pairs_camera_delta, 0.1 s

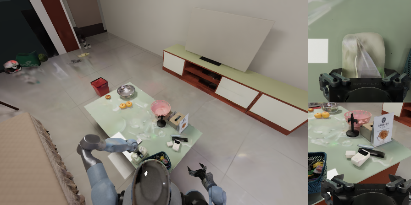R 324 516 1065, -20 -16 97, 97 -19 17, 103. L -151 523 1297, 12 60 79, 71 51 -49, 99. Camera 1340, 1 -69 -72

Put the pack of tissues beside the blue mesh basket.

L: position x=+0 y=-2 z=+0 rotation rx=+0.1 ry=+0.0 rz=+0.1 grip=+4
